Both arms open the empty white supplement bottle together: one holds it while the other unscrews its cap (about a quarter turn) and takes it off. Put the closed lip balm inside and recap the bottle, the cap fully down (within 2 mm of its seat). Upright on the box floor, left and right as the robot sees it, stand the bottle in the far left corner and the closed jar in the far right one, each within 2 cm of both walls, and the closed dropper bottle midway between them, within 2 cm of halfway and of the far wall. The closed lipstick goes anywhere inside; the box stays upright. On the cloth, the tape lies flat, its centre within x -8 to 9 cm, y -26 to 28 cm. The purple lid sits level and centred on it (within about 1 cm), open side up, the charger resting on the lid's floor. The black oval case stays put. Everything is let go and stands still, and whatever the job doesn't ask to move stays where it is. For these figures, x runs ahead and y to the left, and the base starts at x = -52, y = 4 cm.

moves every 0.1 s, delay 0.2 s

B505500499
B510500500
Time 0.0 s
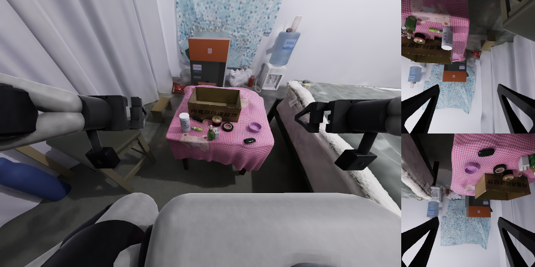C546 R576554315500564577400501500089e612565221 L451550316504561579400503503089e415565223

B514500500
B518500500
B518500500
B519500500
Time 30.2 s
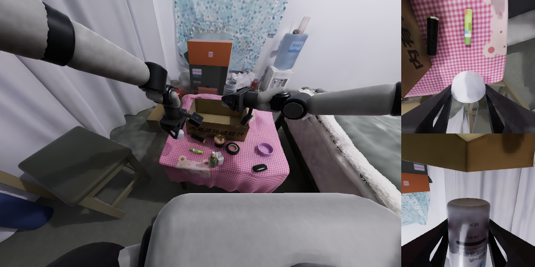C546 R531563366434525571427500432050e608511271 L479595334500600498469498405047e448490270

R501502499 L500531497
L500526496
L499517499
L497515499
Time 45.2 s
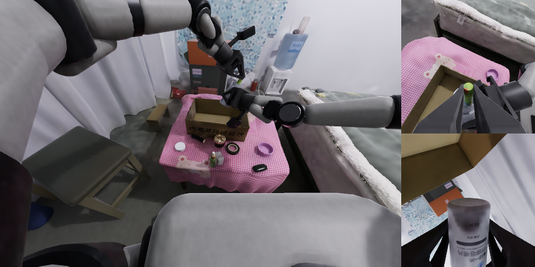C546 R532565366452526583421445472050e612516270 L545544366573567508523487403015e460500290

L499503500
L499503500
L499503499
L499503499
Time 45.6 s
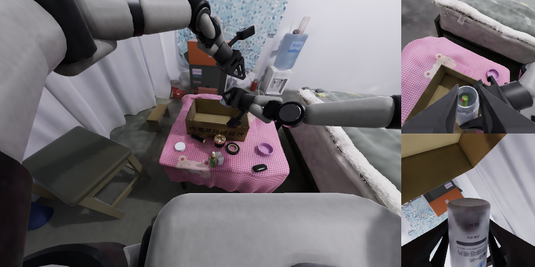C546 R532565366452526583421445472050e612516270 L544544366573567508523487403029e460500290

hold
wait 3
L501491501
L503481502
L505469503502501502500
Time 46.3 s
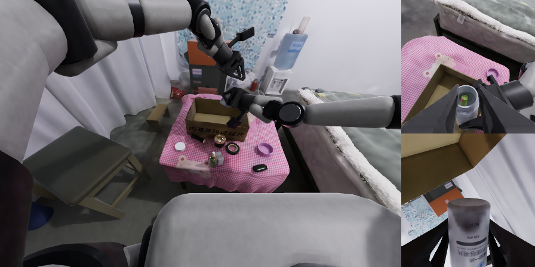C546 R532565366452526583421445472050e612516270 L544545365573568507523485404029e461499290

L507457502503503503500
L508459501503503504500
L501465498504505509500
L495468495505508514500
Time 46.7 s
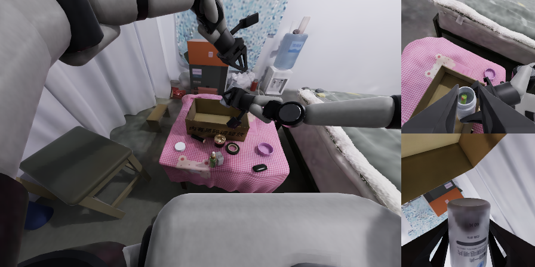C546 R532565366452526583421445472050e612516270 L545534367570571506522487403029e466495289

L486483491505508514510
L479503486505507512510
L474515486503507511506
R499500499501499499490 L469515491503505510509
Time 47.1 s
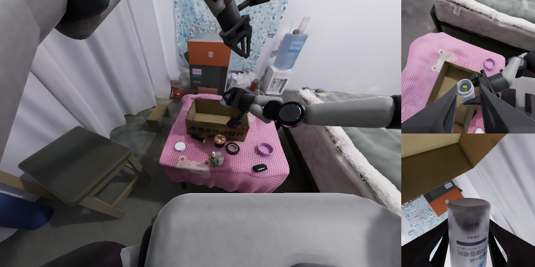C546 R532565366452526583421445472050e612516270 L541528362557582502512495401037e470489285

R498500498502498498490 L471514490504505509508
R497501497502498497490 L473515485504506509505
R497500497502498498490 L482507492503504506500
R496500496503496496490 L481507494503503506509
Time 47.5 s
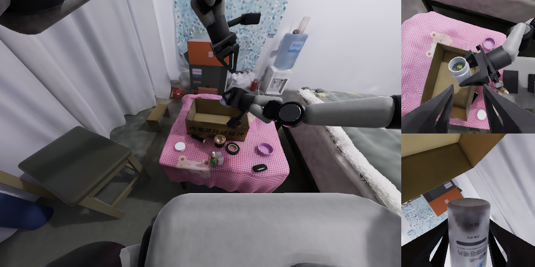C546 R532564365451526583421447470050e612516270 L529538357545589500505497400045e464488281

R494499495505495494490 L477511490504505508509
R492499494505494493490 L472518486503506510506
R494500495503495495490 L481508494503503506500
R493500495504495495490 L482507493503503505508
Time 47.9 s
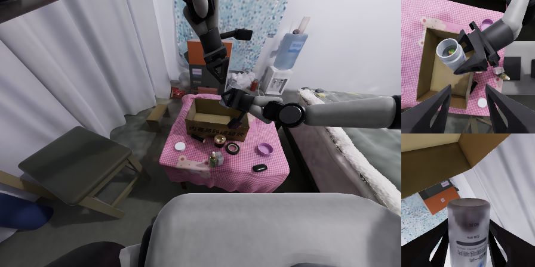C546 R531564364449525583419453465050e612515270 L520544353535594500499500400053e459487277

R492501493505493493490 L478512490504505508508
R491501492506492492490 L472517488504506510505
R493499495504494494490 L482507495504504506500
R492500494504495494490 L483506494504504505508
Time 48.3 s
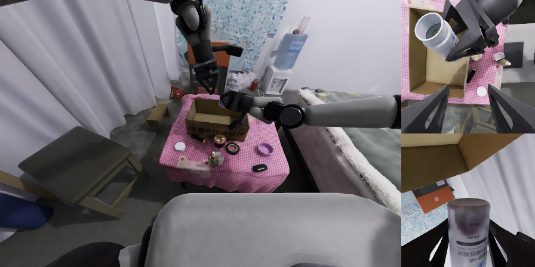C546 R529564362446524581418462457050e611514270 L511551349525597500493501400059e456486273

R491500493505493493490 L478512491504505508508
R491501492506492492490 L471518487504506510505
R494500495504495494490 L483508494504504506500
R493501494504495494490 L484507494504504505500
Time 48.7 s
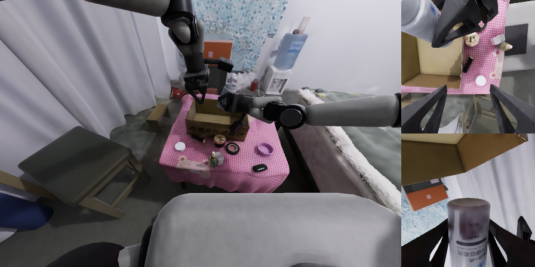C546 R527564360442524578419472449050e611513270 L502558344514599501486503401066e453485269

R492501493505493493490 L478511492504505507500
R491501492506492491490 L472518487503506509500
R494501494504495494490 L483508495503503506500
R493500494504495495490 L486508495504504506500
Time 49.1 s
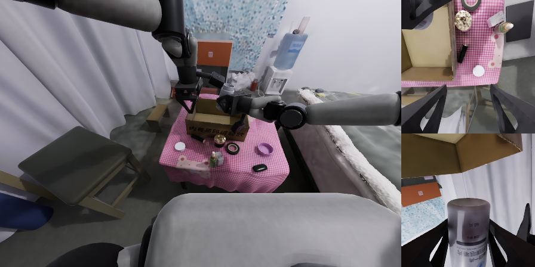C546 R525564359439524576420482442050e610512270 L493564340504600502480503402066e450485265

R492501493504494493490 L481514493505506508500
R491501492505493492490 L476522488503507510500
R494500495504495495490 L485511495503504506500
R496502496502496496490 L492513498504505506500
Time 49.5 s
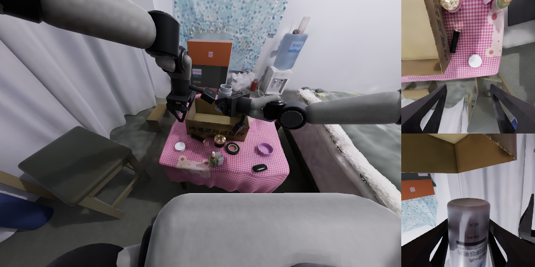C546 R523563357437524574423492437050e609511269 L485572336493600505474503404066e449484262

R496502495502496495490 L491522498504506508500
R494501494503495495490 L488533493503507510500
R495501495502496497490 L496519497502505506500
R496502497501497498490 L500521499502504506500
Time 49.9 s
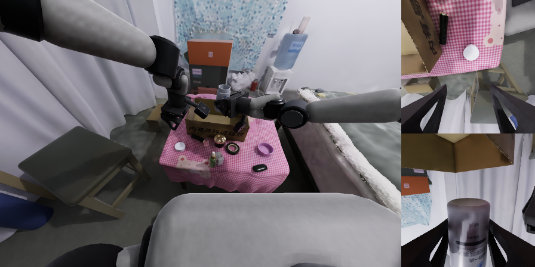C546 R522563356435525572425498434050e609510269 L480579334483598511467504406066e449485263

R498502498 L500526503503505508500
R498502498 L501533500502506508500
R498502497 L503525498501505505500e504510519
R498502498 L503518501501504504500e502510515
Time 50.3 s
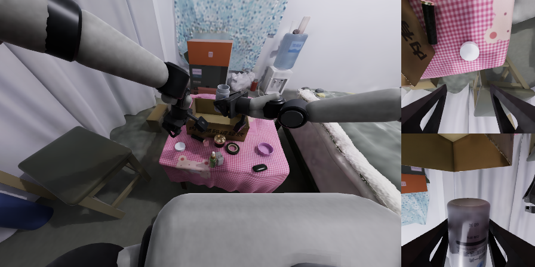C546 R522563356435525572426499433050e609509269 L479590334474596513462503408066e452487269

R498501498 L502516501501503504500
L504514502502503503500
L503511502502503502500
L501510501501502502500
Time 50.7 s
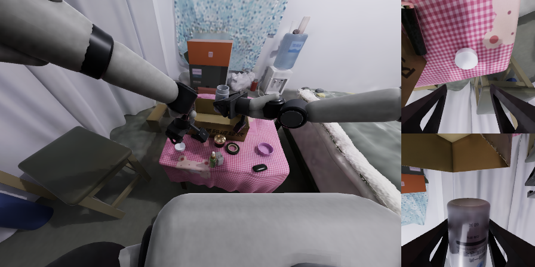C546 R521564355434525571427500432050e609509270 L479596334469594516458501409066e454490275

L501506502
L502505503
L500505503501501501500
L500507502
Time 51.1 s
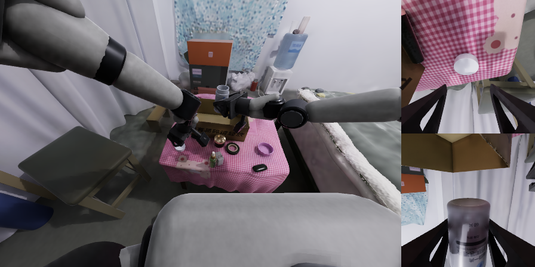C546 R521564355434526571427500432050e609509270 L479600333468593516457501410066e455492278

L501507502e496508506
L501504503e495506503
L502501501
L503498502
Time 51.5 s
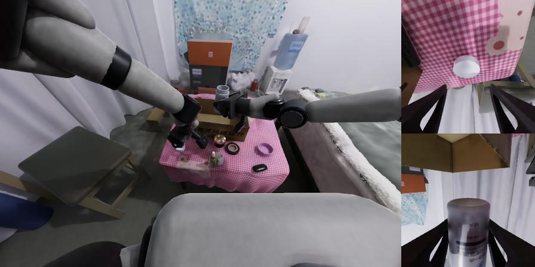C546 R521564355434526571427500432050e609509270 L478603334466593516456500410066e455494279

L503497502
L503497502
L503498502
L502498501
hold
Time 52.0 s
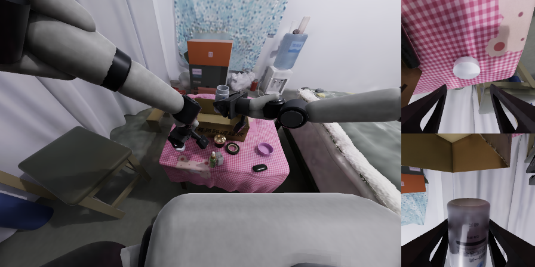C546 R521564355434526571427500432050e609509270 L479602334466593517456500410066e455495280

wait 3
L500506501
L500513501
L500520501
L500523501
L500519500
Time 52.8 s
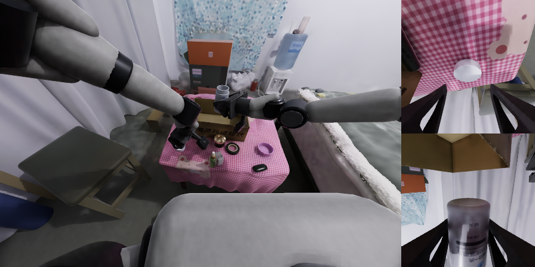C546 R521564355434526571427500432050e609509270 L479606334467593517456501410066e455497282

L499514499
L497509500
L497508500
L497505500501500501460e496506502
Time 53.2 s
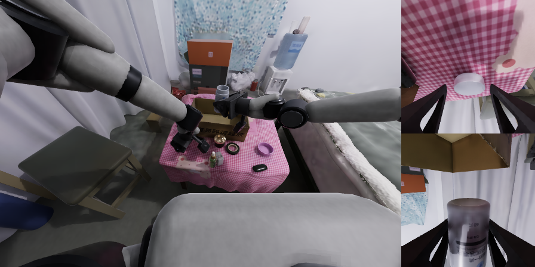C546 R521564355434526571427500432050e609509270 L480611334467593517456501410066e455501285

L498503500501500501460e496505501
L499502498499500500460
L499501499499500500460
L499500500500500500460
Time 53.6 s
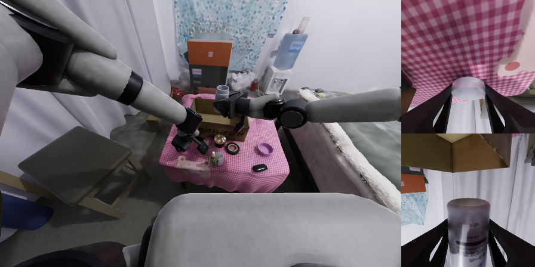C546 R521564355434526571427500432050e609509270 L479612335466592518456501410047e454502286

L500500500500500500460
L497491499
L495482497
L495470497
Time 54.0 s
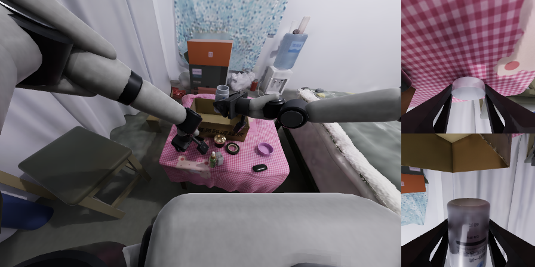C546 R521564355434526571427500432050e609509270 L479612334467593517456500410047e454500284

L495463499
L495465499
L498465500
L500463499
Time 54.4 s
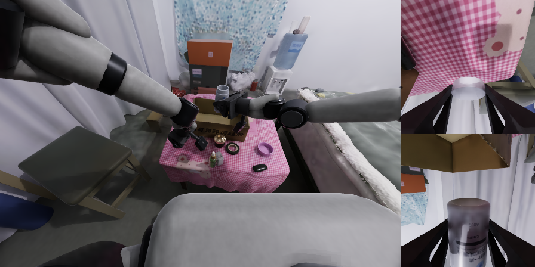C546 R521564355434526571427500432050e609509270 L477600333466592518455501411047e452494277

L501460500
L500474500
L499475500
L500469498
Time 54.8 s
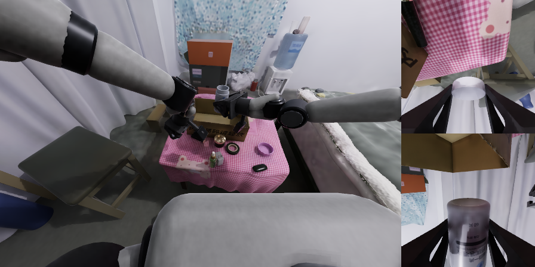C546 R521564355434526571427500432050e609509270 L477587334466592519455502410047e451487268

L501460500
L501472501
L500474499
L501469498
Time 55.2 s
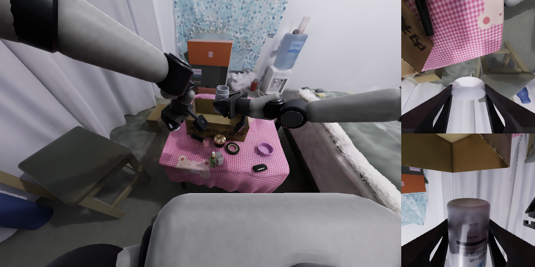C546 R521564355434526571427500432050e609509270 L477575334466592519455502411047e451483261

L502460501
L502472502e496497488
R497500497 L505476501
R494500494 L510472501
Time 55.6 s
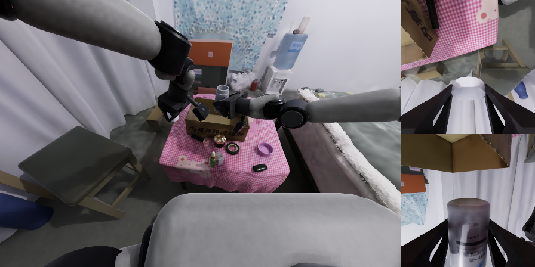C546 R521564355434526571427500432050e608509270 L478563334467593518455501410047e450481256

R493500493 L513466503
R494499496 L509476502
R492499494 L515481502500501500490
R488499489 L522481502
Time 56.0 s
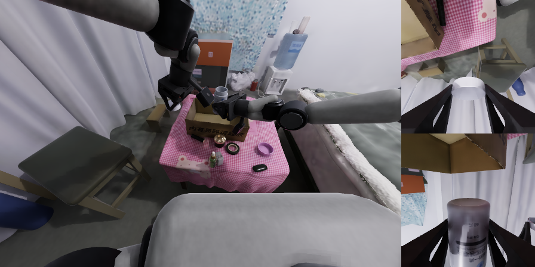C546 R519565353434526570427500431050e608509270 L482552335467592519456502410047e451479254

R484499485 L530473506500502499490
R490498491 L519483502
R493498494 L519489502
R493498494 L527488503499501500490
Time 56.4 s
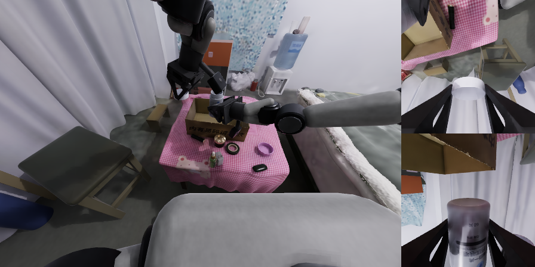C546 R515565348434527570427500431050e608509270 L490545337468593519454503411047e455478256

R489498490 L536484506e527493510
R493497494 L523492503e522494505
R497497499 L521492503499501501490
R501497502 L524490503
